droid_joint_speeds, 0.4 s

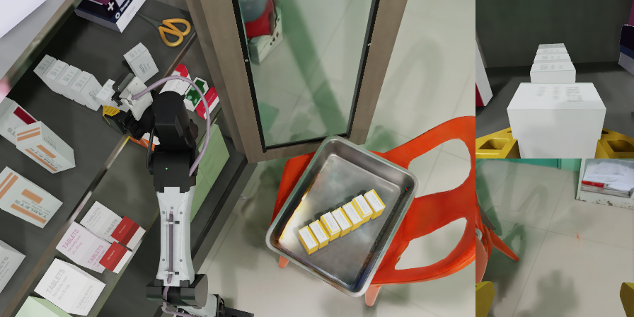R joints -63 92 96 -60 -48 -49, 279 -503 320, 84 1 -55, 2 -100 1, 94. L joints 11 94 116 -27 -61 -2, 363 445 530, 30 95 -4, 95 -30 -4, 40. Camera -3 -1 1289, 35 20 -92, 23 -96 -12

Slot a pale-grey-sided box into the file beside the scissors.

[0.00, 0.00, 0.00, 0.00, 0.00, 0.00, 0.00, 0.08, 0.09, 0.04, 0.08, 0.04, -0.03, 0.64]
